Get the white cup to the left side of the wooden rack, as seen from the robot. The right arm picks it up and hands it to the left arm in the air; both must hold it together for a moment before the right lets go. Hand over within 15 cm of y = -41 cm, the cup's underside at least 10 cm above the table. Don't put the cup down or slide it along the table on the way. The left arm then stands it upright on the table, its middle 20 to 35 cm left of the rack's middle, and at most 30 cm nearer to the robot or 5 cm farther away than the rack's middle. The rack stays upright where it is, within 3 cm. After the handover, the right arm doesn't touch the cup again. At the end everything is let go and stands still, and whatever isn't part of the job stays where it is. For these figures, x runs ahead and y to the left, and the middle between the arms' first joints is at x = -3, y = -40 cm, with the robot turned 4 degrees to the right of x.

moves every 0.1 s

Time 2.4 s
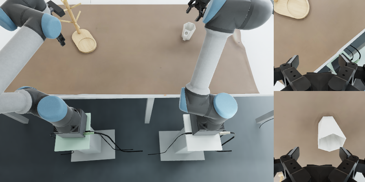C565 R591725489455584470551497414085 L403683407502600500574499432085

R498502499
hold
hold
hold
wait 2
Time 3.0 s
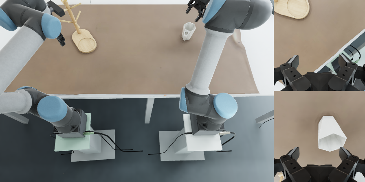C565 R590725489455584469551496414085 L403683407502600500574499432085

R498505499500500500460
R496511498500499500460
R495512498501499500460
R494515497
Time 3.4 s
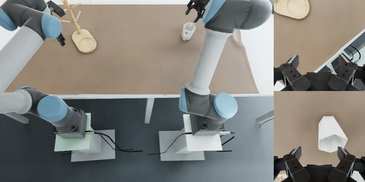C565 R590727489455584469552496414070 L403683407502600500574499432085

R492517496501499500460
R493515496500499500460
R492516496500499500474
R492516495500500500478
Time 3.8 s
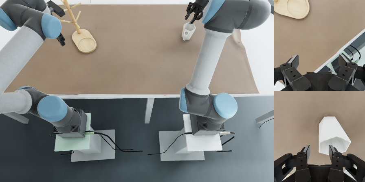C565 R588731488455584469552497415036 L403683407502600500574499432085

R493514496500500500482
R493514495500500500493
R493514495
R495511496
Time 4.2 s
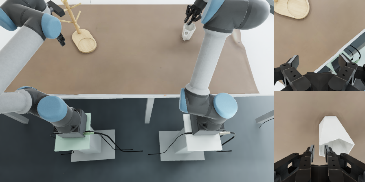C565 R586734487455584469552497415023 L403683407502600500574499432085

R495510496
R496509497
R497507498500500500477
R498505498500500500477
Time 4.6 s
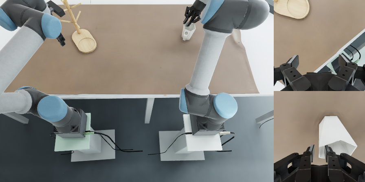C565 R585736486455584469552497415023 L403683407502600500574499432085

R499504499500500500477
R499502499
R499502500500500500485
hold
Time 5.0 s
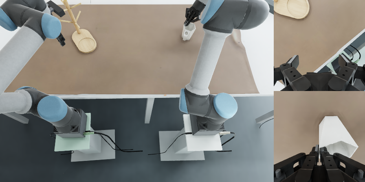C565 R585736486455584469552497415003 L403683407502600500574499432085

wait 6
R500495499
R500490499
R500484499
R500479500
R501475501
R501473502
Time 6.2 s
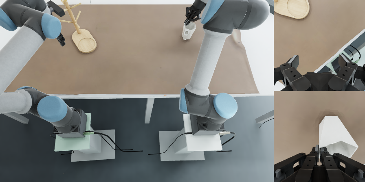C565 R585733485455584468552496415003 L403683407502600500574499432085

R501478502
R501483502
R501487502
R501490502
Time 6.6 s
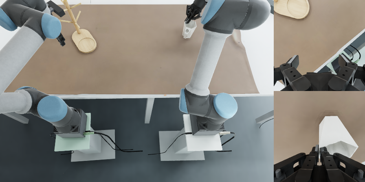C565 R585730485455583468552496415003 L403683407502600500574499432085

R501492502
R501493502
R501496501
R500498501
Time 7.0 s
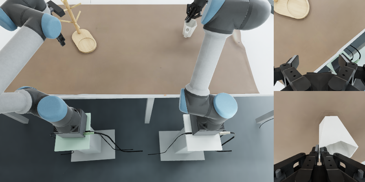C565 R585728486455584469552497415003 L403683407502600500574499432085

hold
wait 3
R495500499
R481496496500502499497
R460490491500504498497
